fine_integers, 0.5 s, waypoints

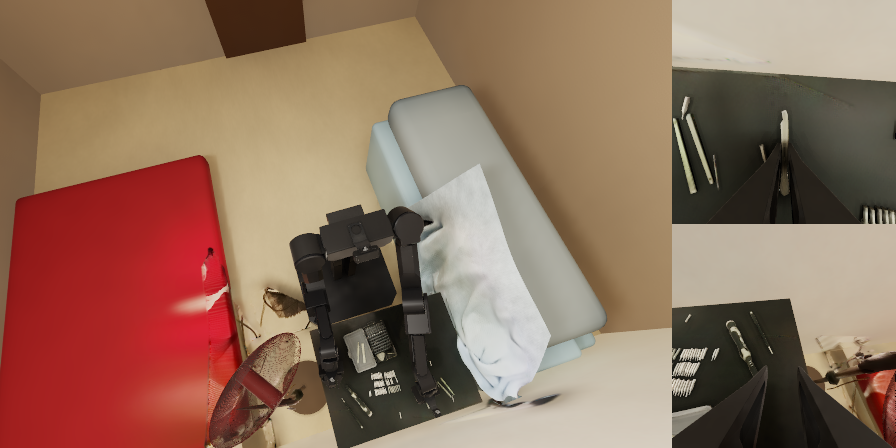R 492 -245 90, 81 -11 -58, -16 -99 -3, 33. L 658 120 15, 43 6 -90, 5 -100 -4, 8. Camera 384 -202 1591, -37 11 -92, 30 96 0
49192,-24522,9050,27418,-2463,14146,3327,65828,11979,1495,-30179,-696,-6837,828

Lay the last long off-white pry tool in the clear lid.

49236,-24561,9109,27426,-2480,14170,3344,66019,11897,6100,-30128,-607,-7310,437
